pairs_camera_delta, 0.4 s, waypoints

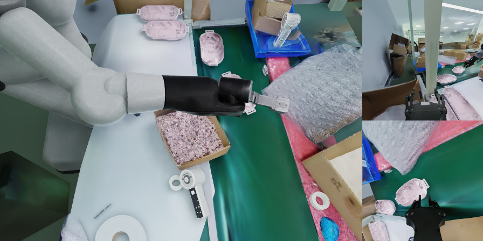R 210 -48 879, 29 13 95, -20 98 -7, 23. L -72 -623 1032, 95 30 11, -22 86 -45, 69. Camera 790, -1 -46 -89

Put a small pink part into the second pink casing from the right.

R: position x=+7 y=-4 z=-30 rotation rx=-4.5 ry=+1.3 rz=-5.5 grip=+1
